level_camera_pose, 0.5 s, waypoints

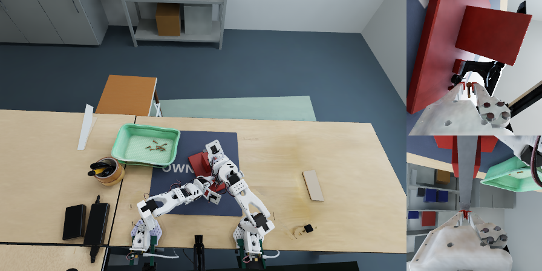R 34 704 342, -44 45 78, -86 2 -50, 0. L 59 811 291, 73 44 52, 22 -88 43, 9. Camera 871, 2 85 52, 100 -2 0
R509676336456545578414502450000 L515703323573544552522412543009

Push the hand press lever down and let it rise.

R508683337456545578414502450000 L515703323573544552522412543000
